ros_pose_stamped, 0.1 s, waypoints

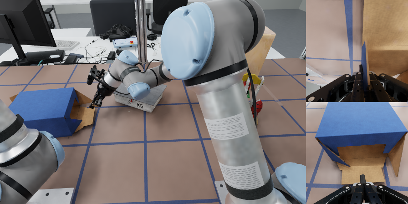R 474 242 81, -2 63 -77, 100 3 0, 0. L 346 575 65, 0 -70 -72, 100 4 -4, 4. Camera -168 -14 644, 76 -4 -65, -5 -100 -1
right_pose: {position: {x: 0.4739, y: 0.2420, z: 0.0809}, orientation: {x: -0.656, y: -0.676, z: -0.235, w: 0.241}}
right_gripper: {position: 0.0000}
left_pose: {position: {x: 0.3456, y: 0.5745, z: 0.0651}, orientation: {x: 0.636, y: 0.674, z: -0.273, w: 0.259}}
left_gripper: {position: 0.0039}

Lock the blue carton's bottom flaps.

right_pose: {position: {x: 0.4799, y: 0.2374, z: 0.0868}, orientation: {x: -0.655, y: -0.676, z: -0.235, w: 0.243}}
right_gripper: {position: 0.0001}
left_pose: {position: {x: 0.3454, y: 0.5752, z: 0.0657}, orientation: {x: 0.636, y: 0.674, z: -0.274, w: 0.259}}
left_gripper: {position: 0.0000}
